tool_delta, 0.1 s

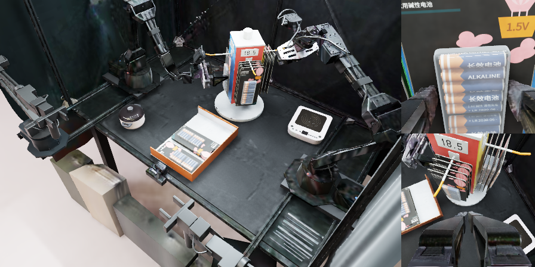R 286 608 918, -27 80 53, 89 0 45, 0. L 100 771 1082, 99 3 15, 14 2 -99, 50. Camera 963, 0 73 69, 100 0 0

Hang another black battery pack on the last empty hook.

L500500500500500500506
